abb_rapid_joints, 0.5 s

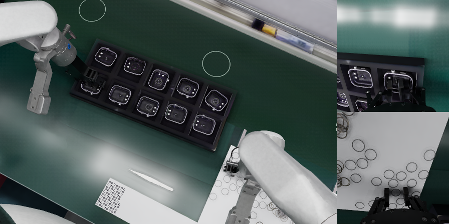R joints 77 48 -114 -96 -45 -39 46, 355 -213 14, 0 0 -100, -23 97 0, 26. L joints -67 54 98 -86 41 -44 -35, 390 227 31, 3 -29 -96, -8 95 -29, 11. Camera 171 -111 953, 25 13 -96, 46 -89 0
T_ROB_R: MoveAbsJ [76.9,47.8,-114.1,-96.2,-44.6,-38.9,46.4], vmax, fine, tool0;
T_ROB_R: g_MoveTo 25.6;
T_ROB_L: MoveAbsJ [-67.4,53.9,97.8,-86.4,41.0,-43.8,-34.5], vmax, fine, tool0;
T_ROB_L: g_MoveTo 11.2;

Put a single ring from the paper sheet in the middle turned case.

T_ROB_R: MoveAbsJ [76.8,47.6,-114.0,-96.0,-44.9,-38.7,46.2], vmax, fine, tool0;
T_ROB_R: g_MoveTo 11.7;
T_ROB_L: MoveAbsJ [-69.3,55.4,97.6,-88.7,38.3,-44.4,-37.3], vmax, fine, tool0;
T_ROB_L: g_MoveTo 14.0;
